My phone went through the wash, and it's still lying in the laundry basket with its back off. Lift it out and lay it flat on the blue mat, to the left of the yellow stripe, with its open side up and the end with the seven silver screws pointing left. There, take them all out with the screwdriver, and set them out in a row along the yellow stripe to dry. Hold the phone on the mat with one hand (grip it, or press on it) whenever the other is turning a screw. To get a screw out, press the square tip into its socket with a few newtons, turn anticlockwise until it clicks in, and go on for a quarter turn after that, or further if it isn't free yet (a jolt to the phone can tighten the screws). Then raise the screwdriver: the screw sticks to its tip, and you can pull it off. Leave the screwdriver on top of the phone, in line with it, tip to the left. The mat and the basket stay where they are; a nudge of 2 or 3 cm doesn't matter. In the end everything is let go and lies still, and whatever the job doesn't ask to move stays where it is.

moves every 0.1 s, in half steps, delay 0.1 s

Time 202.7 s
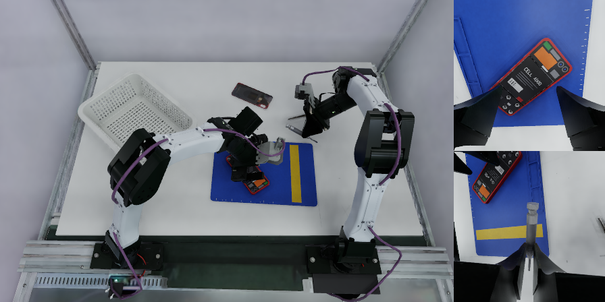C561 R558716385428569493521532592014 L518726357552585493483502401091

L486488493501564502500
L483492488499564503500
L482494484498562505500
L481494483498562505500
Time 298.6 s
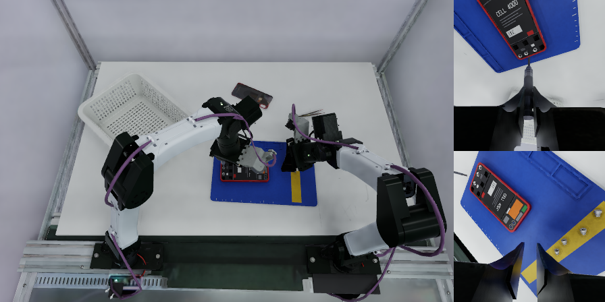C561 R543724361440574532576540551023 L496710358511599500457505410014

R449480504474516557500 L501526488489504505490
R451484499474514557500 L501526488491504504490
R449494491474508548500 L502524490490504502490
R448500489478502537500 L501514493494502501490
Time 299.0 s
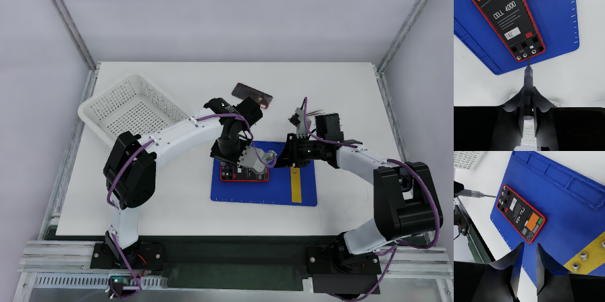C561 R537722362427561531568562539023 L496711357511599498456503410014

R459502493483498526500 L499508494
R463506497490494516500 L498504496
R464508499494492510500
R466508503496490506500
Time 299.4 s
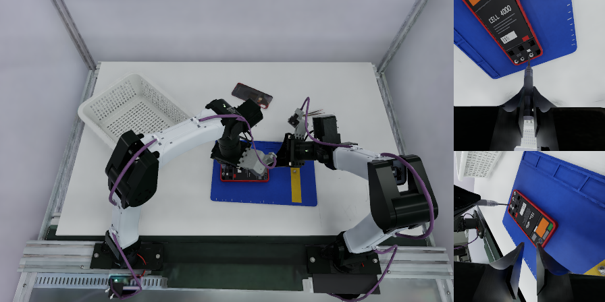C561 R532722361421555528562572533023 L496713356510599495455501411014

R473504504498492505500
R477500508499492503500
R480502509499492503500
R479506508498492501500
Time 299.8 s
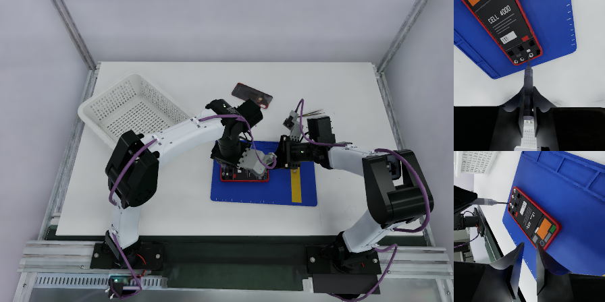C561 R530724361421556524561572533023 L496713356510599495455500411014

R481514502496492500500
R484514499496492497500
R487510501497494499500
R490504502
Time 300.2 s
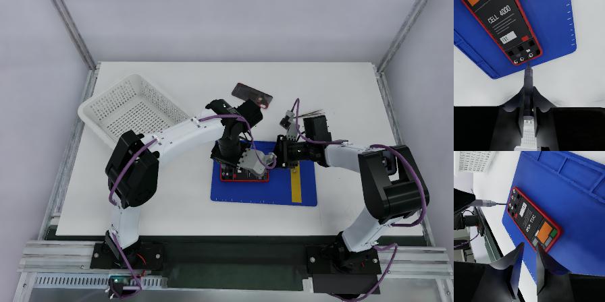C561 R528725361420556521560573533023 L496713356510599495455500411014

R493504503
R494504505
R494504505
R493502503
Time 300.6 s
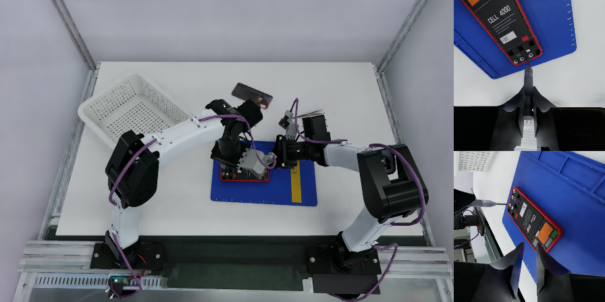C561 R528726361420557521560573533023 L496713356510599495455500411014

R496502500
hold
hold
hold
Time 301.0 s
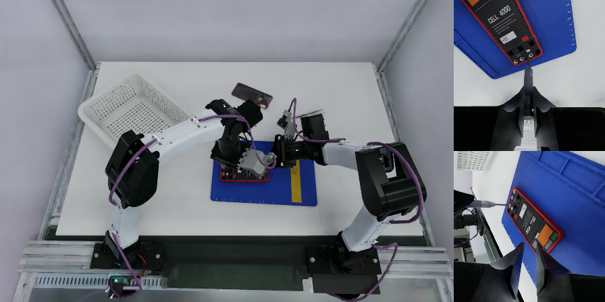C561 R527726361420557520560573534023 L496713356510599495455500411014

hold
R499508503497500499500 L500502500
R498518505495500498500 L497504499499500503490
R498526505493500499500 L497508499
R498530501490500498500 L497510499497500504490
R500520500493500499500 L498510501
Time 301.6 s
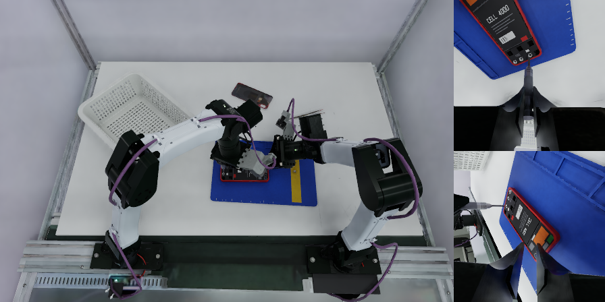C561 R527729362420558518560573532023 L496713356510599495455500411014

R501516502 L497516499496500506490
R504522498494502496500 L499522498496500506490
R505522497494502496500 L499520498496500506490
R505524497495502494500 L497522499496500506490
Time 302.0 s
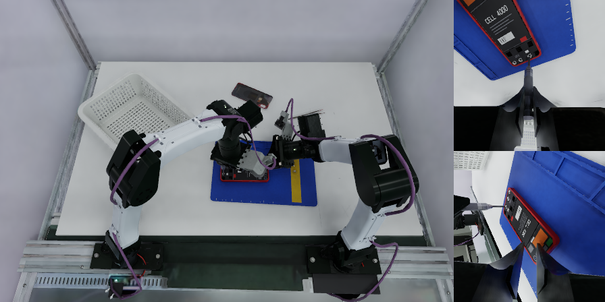C561 R526729362419557516559575531023 L496715356509599494455499411014

R508526494495504494500 L497522499496500506490
R510528493494504492500 L497524499494500507490
R509528491494504492500 L497524499494500507490
R509528491494504492500 L497524499494488507490
R512528492494504492500 L497524499494478507490
R512528492494504492500 L497524499495466509490
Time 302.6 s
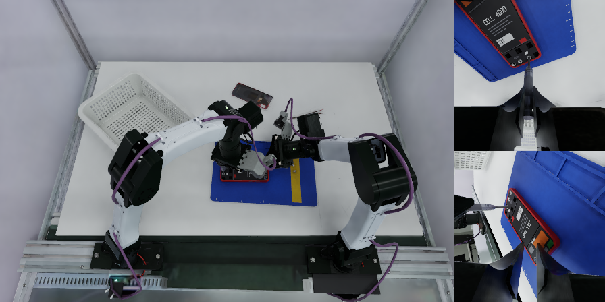C561 R526729362419556515558575531023 L496716356508599493456498410014

R512528492494504492500 L497520499497460508490
R512526492494504492500 L497520499496468506490
R511526490494504492500 L497520499496476506490
R511524490494506492500 L497520499496486506490
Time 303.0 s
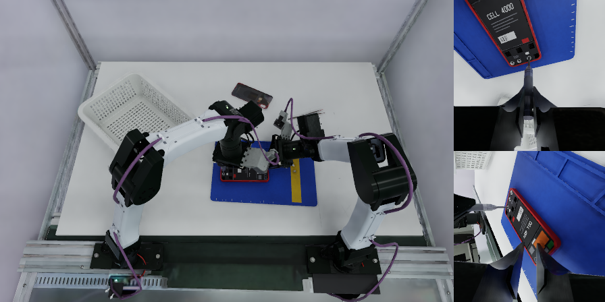C561 R525729362418555515557576532022 L496716356509599495468498405014

R511524490494506492500 L498520496496490506490
R511524490494504492500 L497520499494494507490
R511524490494504492500 L497520499494494507490
R512524492494504492500 L497520499496496506490
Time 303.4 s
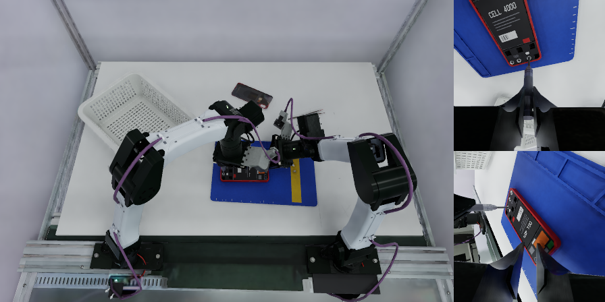C561 R525729362418555515557576532022 L496716356509599495472498404014

R511524490494504492500 L496520497496498506490
R511524490494504492500 L496520495495500504490
R511524490494504492500 L494520496496500506490
R511524490494504492500 L496520495495500504490
R512524492494504492500 L496520495495500504490
R512524492494504492500 L496520495495500504490
R511526490494504492500 L496520495496482506490
R512524492496504491500 L496520495496464506490
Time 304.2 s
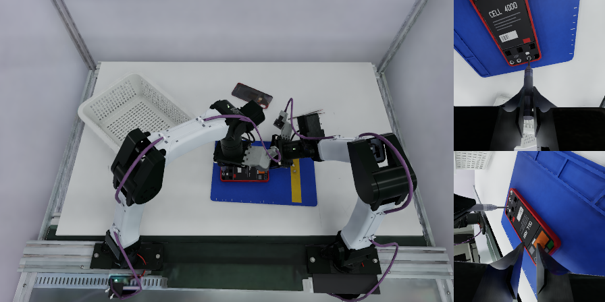C561 R525729362418555515557576532022 L496716356508600495473497404014

R512524492494506492500 L496520497498432505490
R512524492493506490500 L497520499498404505490
R511524490493504490500 L496520500498384505490
R512524492493504490500 L496520500496374506490
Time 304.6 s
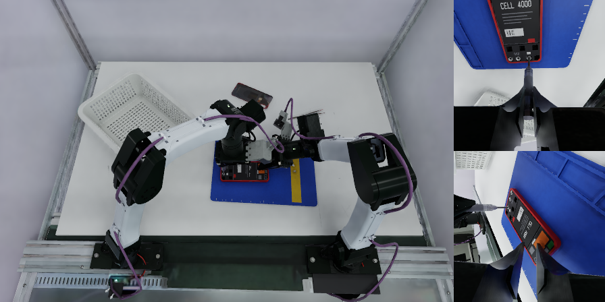C561 R525729362418555515557576532022 L496716356508600498501498400014

R512524492495506489500 L493520499496368506490
R512524492496506491500 L493520499497366508490
R512524492493506490500 L493520499497366508490
R512526492493506490500 L493520499497364508490
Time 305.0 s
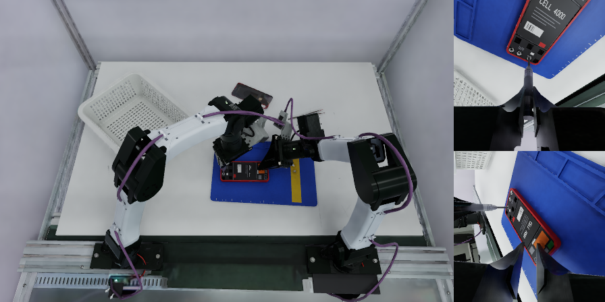C561 R525729362418555515557576532022 L496716357507600503557499418014

R512524492493504490500 L492520497497364508490
R512526492495504489500 L492520497498364510490
R512524492495506489500 L492520497498364510490
R512524492496504491500 L489520496498364510490
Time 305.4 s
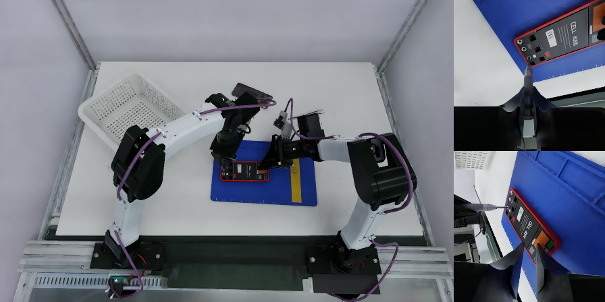C561 R525729362418555515557576532022 L496716357503600507594500466014

R512524492493506490500 L489522496500364509490
R511524490493504490500 L489522494500364509490
R511526490493504490500 L489522494500364509490
R512526492496504491500 L489522492500364509490
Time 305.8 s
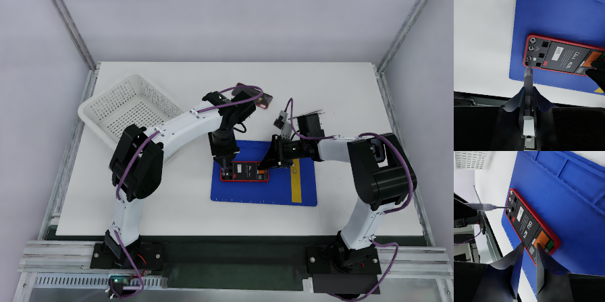C561 R525729362418555515557576532022 L495716357496600507596502527014

R512524492496504491500 L489522492500364509490
R512524492495506489500 L489522492500364509490
R512526492495504489500 L488522493499382507490
R512526492493504490500 L489522494499400507490
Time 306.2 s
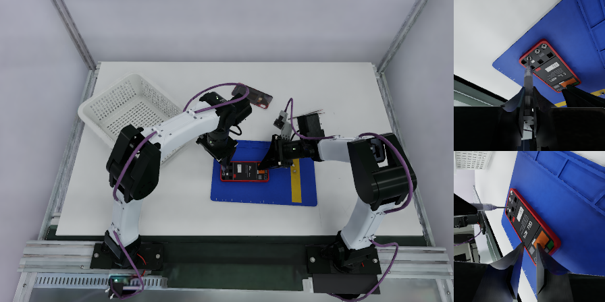C561 R525729362418555515557576532022 L495716356491599504562503578014

R512526492495504489500 L494518496500434504490
R512524492495504489500 L499514498500460504490
R512524492495504489500 L499510498501478502490
R512524492496504491500 L497508499501488502490
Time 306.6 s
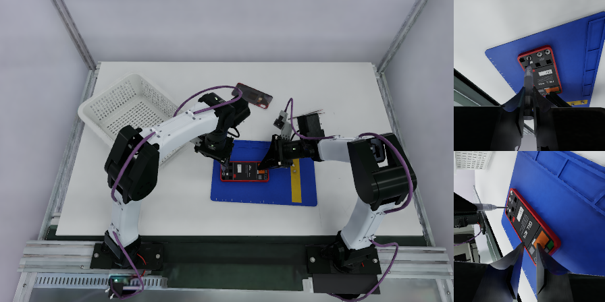C561 R525729362418555515557576532022 L495716356489599501534503594013

R513512494510502489500 L494480496507494497490
R513500499527500487500 L490450494513496490490
R514480498542496487500 L489438490516498488490
R514460498556492487500 L489424490517500485490
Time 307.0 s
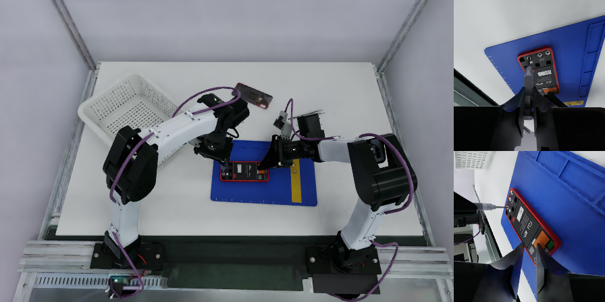C561 R525729362418555516557574535022 L495715356490600502530502595014

R505452506560490487500 L507428506508508479490
R491446518565486492500 L525444519495514471490
R474444530567482493500 L539460535485518467490
R468448535568480494500 L542470547479522466490
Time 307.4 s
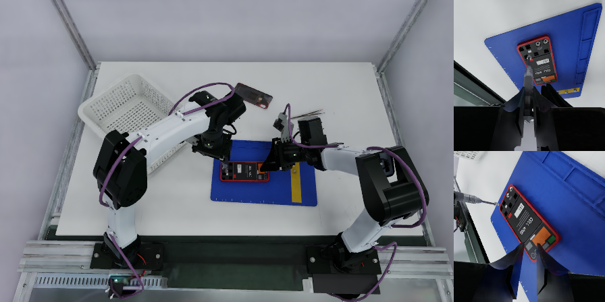C561 R526727362422558525561559553023 L497709356500600503532497595013

R468448539568480494500 L543480548476524467490
R466444540571480495500 L543480544476526467490
R467444542569480496500 L542476542484522470490
R467444542563482497500 L536472538490516474490
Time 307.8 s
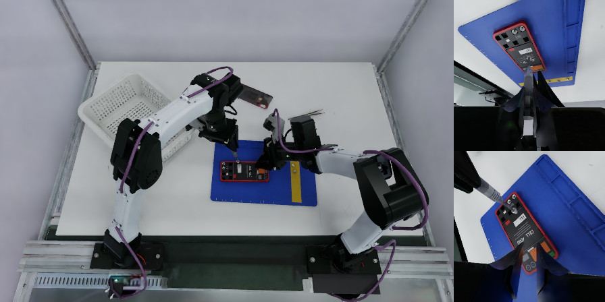C561 R522725365423556531557540572023 L504709367514599492537502593014

R472446540557484500500 L525472530495512480490
R480448532545490501500 L515472517498510486490
R474456530543490502500 L505474506500508491490
R473464526543488502500 L498474496499506494490
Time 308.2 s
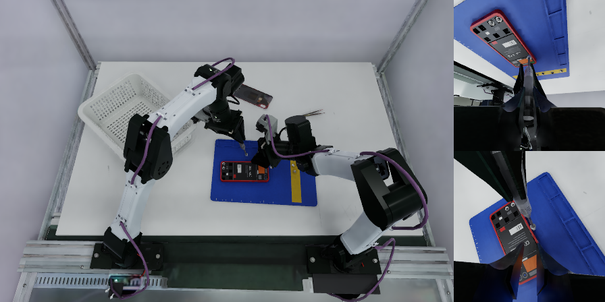C561 R519724368423553535553522582023 L508709373522597488541502591014

R470468525543488502500 L498474496500506496490
R474474521537490503500 L497474499502506495490
R478478515529492504500 L498476501503506496490
R477480508522492505500 L497480499
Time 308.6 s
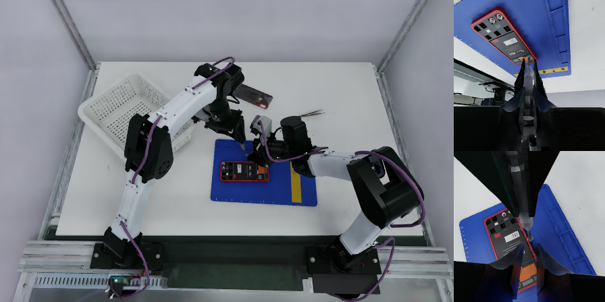C561 R515723370422550538549509587023 L508708372523596487542503591014

R477482507519492507500 L497484499
R477482502516492506500 L497490499
R482478504514494507500 L498494501
R486474504512496507500 L501494502
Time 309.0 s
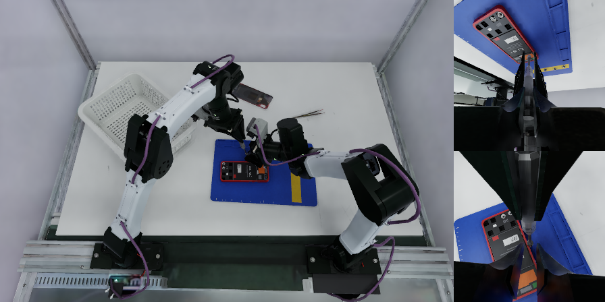C561 R513724370421549538546505589023 L508707372523596486544502590014

R490472507513496509500 L501494502
R492472506511498508500 L501496502
R491474504511498508500
R493474503509498509500
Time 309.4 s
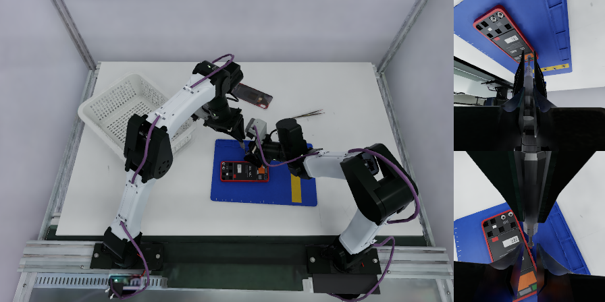C561 R513724371421548538545503589023 L508706372523596487544502590014

R493476503508498507500
R494478501505498506500
R496480500503498505500
R496484497
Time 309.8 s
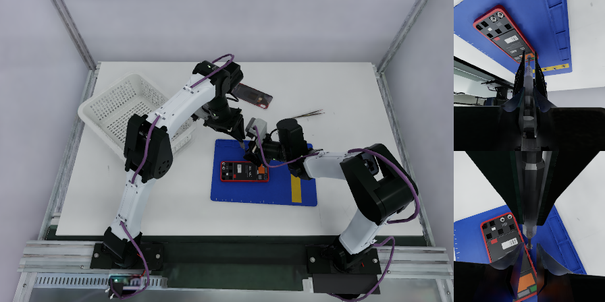C561 R512723371420546539545502589023 L508706372523596487544502590014

R496486497
R498488496
R499494498
hold
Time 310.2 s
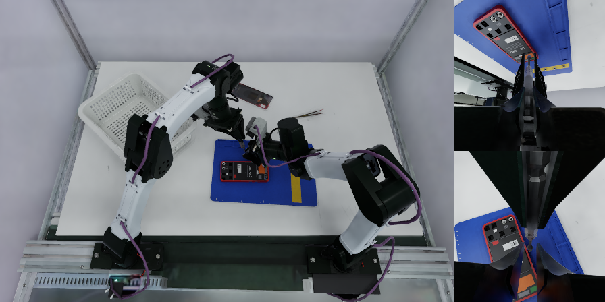C561 R512721371419544539544501590023 L508706372523596487544502590014

hold
R502504499
R502504499
R502504499
R502504499
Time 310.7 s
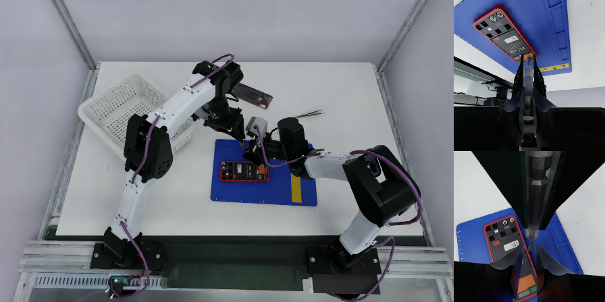C561 R511721371419544539544501590023 L508706372523596487544502590014

R502504499
R502504499
R502504499
hold
R502504499499500498485
R502504499499500498485
R502504499499500498489
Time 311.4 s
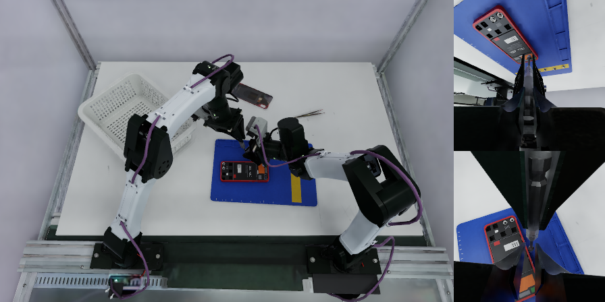C561 R511721371419544539544502590013 L508707372523596487544502590014

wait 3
R504508498 L496492502502498499490
R505514497496500497500 L490486502
R509522496494502496500 L484472503505496496490
R514530496493502494500 L478458504506494495490
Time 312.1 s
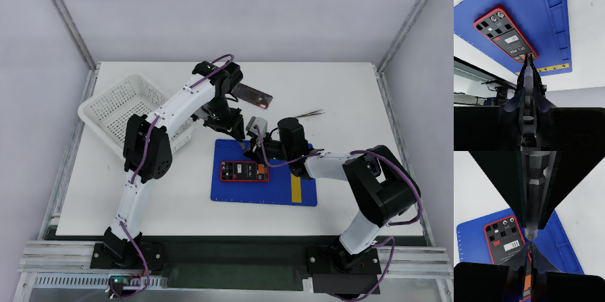C561 R512721371419544539544502590008 L508706372524596487543501590014

R514534496493502494500 L475454503508494494490
R512534497494502496500 L479458503508494494490
R539532488491510485500 L485486501511494504490
R567532482486518476500 L488512499514494516490
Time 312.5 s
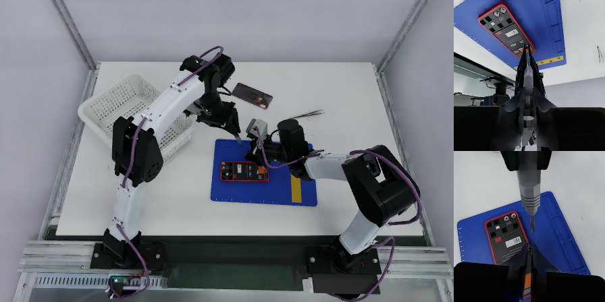C561 R513724369420547537544504590008 L504697372527596493541495591014

R569522483489520472500 L492526502513494518490
R580506482491522471500 L486534498516494524490
R585502480492524468500 L483532488519496526490
R588510476489522468500 L480530485519496526490
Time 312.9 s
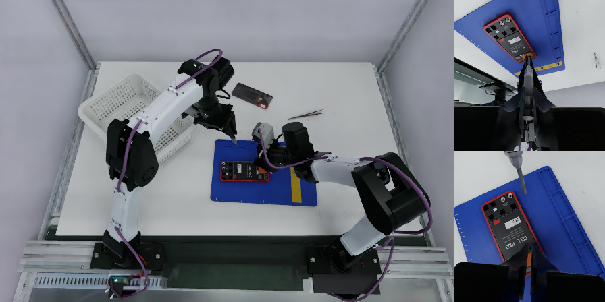C561 R521726366428557540552505585008 L501699371520598498539493592014

R596514470486524465500 L479526479517498527490
R599516467485524463500 L479526474513500527490
R595518466486524465500 L478532473508502527490
R599510467485526463500 L477534475508500527490
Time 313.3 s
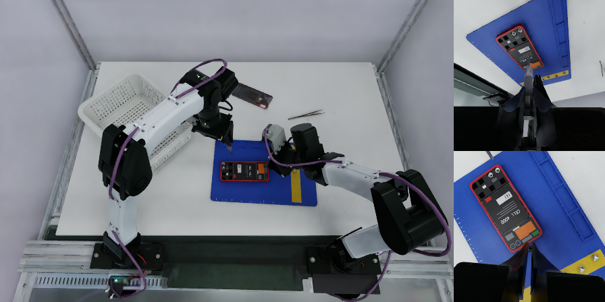C561 R533725362441568543561503579008 L498702365510599504541492591014

R603502469485528463500 L478532482510500526490
R588502476487524468500 L480526490513498523490
R582502481488522470500 L488518499512518516490
R575504485486520471500 L494512507510536513490
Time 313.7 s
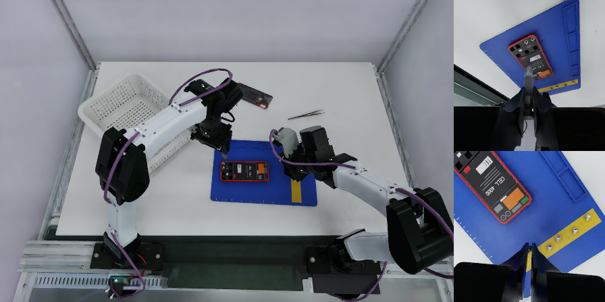C561 R545725357456579544570499571008 L495705361500600507543494590014

R555520494484516475500 L496510511510574513490
R534526506484510481500 L498512510513604514490
R507524519489504490500 L501510513514628516490
R494522525491500495500 L505510515516638515490
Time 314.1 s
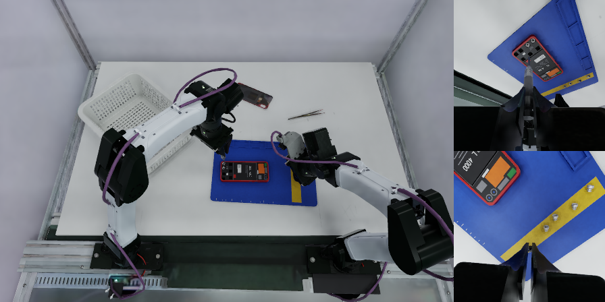C561 R552729353467586538575499566008 L494705360500599511567492574014

R492514526496500497500 L507510514516644515490
R490506531499500498500 L509516515514648516490
R492506530499500498500 L510520513512650516490
R492508530499500498500 L513520514512652516490
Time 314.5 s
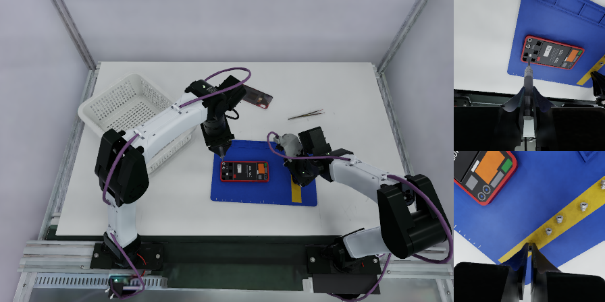C561 R552734353469590532575502566008 L494703361506599516598491519014

R493506528 L515524513509652515490
R495504522 L517528512509652515490
R497504517502500499511 L519528513509652515490
R498504514502500499511 L519526513510652513490
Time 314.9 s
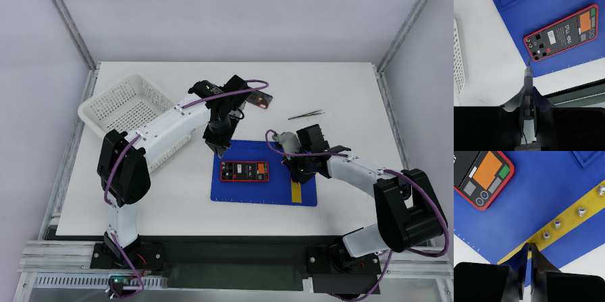C561 R552734354470590532575502567009 L493703361511598515588497453014

R499504512502500499509 L521526512509652514490
R502504510 L521526512508650512490
R502492510507500501500 L520528510508650512490
R502482510512500501500 L519528507506650513490
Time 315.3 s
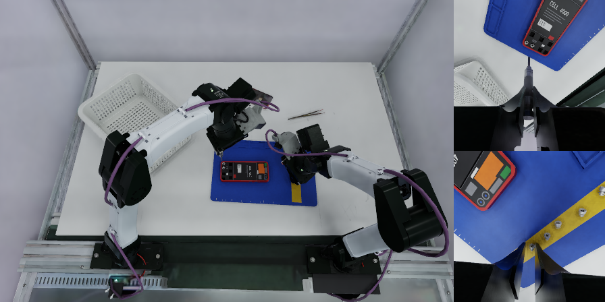C561 R551734354469590531575502567018 L494702361515598511540504408014

R502462508520500506500 L516528501507652514490
R500442509528500509500 L512530497505652515490
R487444515518506520505 L507528492503632516490
R473456522504510531505 L506522490501614513490
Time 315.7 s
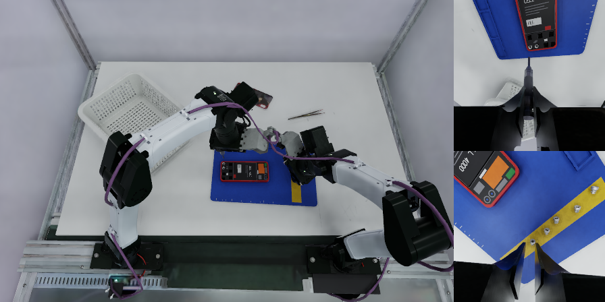C561 R551729354466586538575499567019 L495704363516599505475509404014

R461478521486514542500 L508530489494578511490
R455482526479516550500 L507540488489550510490
R446472534480516556500 L507552486485528511490
R438464542482516560500 L507564486482518513490
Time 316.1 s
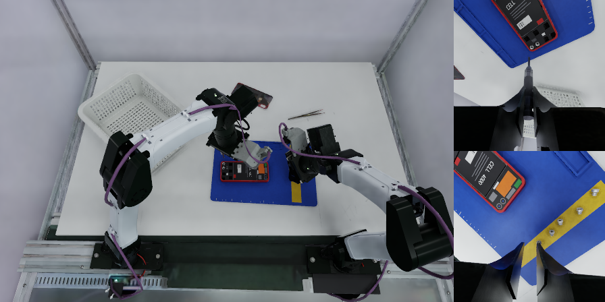C561 R549727354456582536578516561023 L496705363514599502443510419014

R438460542483516559500 L506564484482512513490
R439462540483514559500 L504560485482510513490
R445466533481514558500 L504548485485508509490
R447470527478514557500 L504540485486506509490
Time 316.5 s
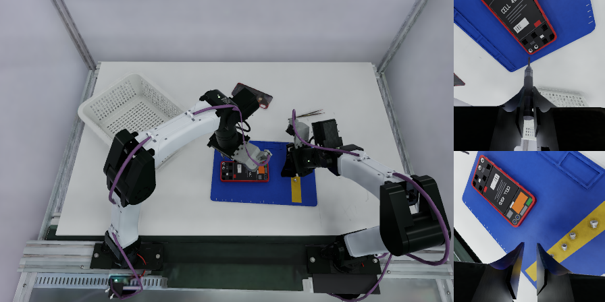C561 R542725356440573531576541550023 L496708363512599500440507421014

R449470528477514555500 L504540485486506509490
R449468528480514556500 L502540486486506509490
R448476522482508546500 L503536488488506508490
R448486516485502538500 L504522489491504504490
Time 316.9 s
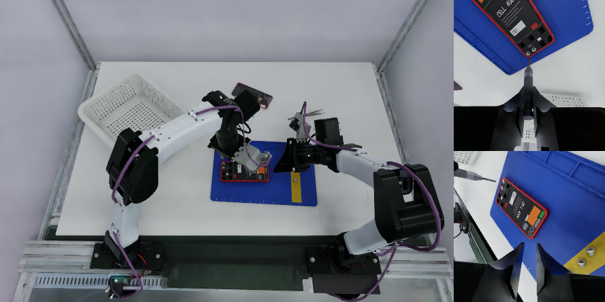C561 R537723359427562529568563537023 L496711363510599496438503421014

R452498511487496524500 L504506494
R457502512492492515500 L501496497
R461502512497490508500 L501494502
R469492519503492507500 L502494504
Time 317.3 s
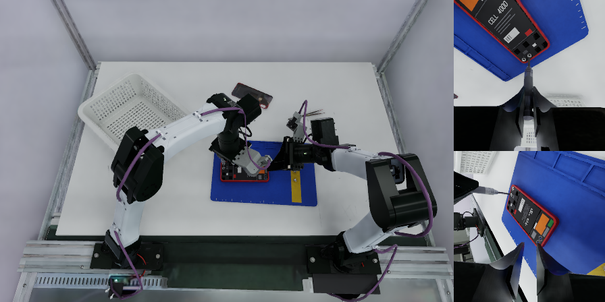C561 R532724359421557525562572531023 L496714361508599493437499422014

R475490523507492506500 L502494504
R479494521506492504500 L502494504
R477502517503492501500 L502494504
R478506515502492499500 L502494504
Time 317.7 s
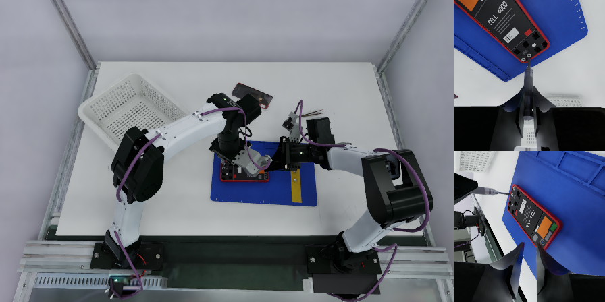C561 R530725359421557523561573531023 L496714361508599492437499422014

R482506513502492499500 L502496504
R487502515503494501500
R490500516
R492498515504496500500
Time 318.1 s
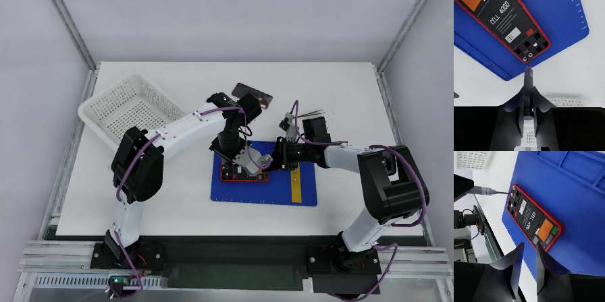C561 R528726359420557520561573531023 L497713361508599493437500422014

R492496515504496500500
R492496515504496500500
R492496515504496500500
R492498511504496500500
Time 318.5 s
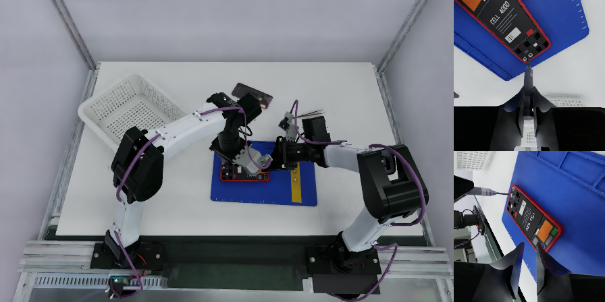C561 R528726360420557520560573532023 L497713361508599493437500422014

R495500504
hold
hold
hold
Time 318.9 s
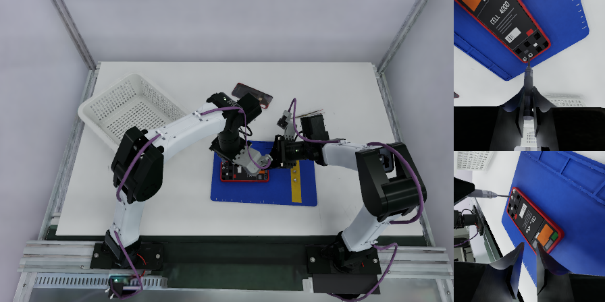C561 R527726361420557520560572534023 L497713361508599493437500422014

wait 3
R499510503496500500500 L498502501
R495520504493500499500 L497504499
R497528504490500498500 L497508499499500503490
R498528501490500498500 L499512498
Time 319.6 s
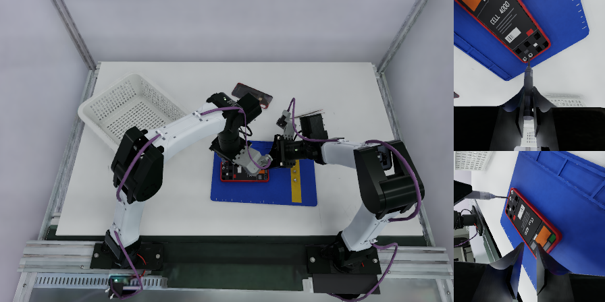C561 R527728362421558519560573533023 L497713361508599493437500422014

R500516500 L499512498
R502516499 L496518497497500504490
R504522498494502496500 L496524497496500506490
R504522498494502496500 L496524497496500506490
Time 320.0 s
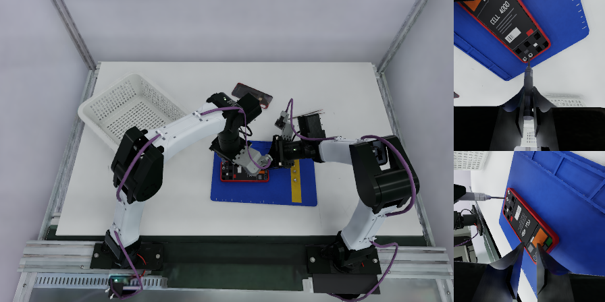C561 R526729362420557517560574531023 L497713361508599493437500422014

R505524496494502496500 L496530497494500507490
R508526494493504494500 L496534497494500507490
R511528490494504492500 L496536495493500508490
R511528490494504492500 L496532497494500507490
